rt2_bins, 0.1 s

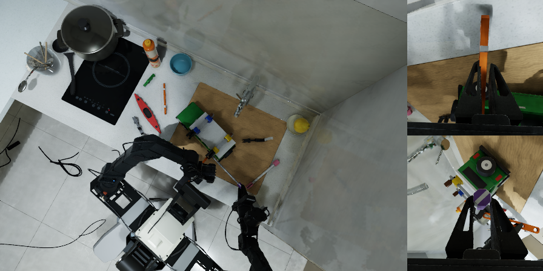R 330 -136 166, 60 60 -53, -69 6 -72, 17. L 246 62 103, 1 -5 -100, 2 100 -5, 8. Camera 237 8 1458, 12 10 -99, 65 -76 1

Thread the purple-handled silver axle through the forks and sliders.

0 128 128 128 128 128 128 255 128 126 128 127 128 128 255
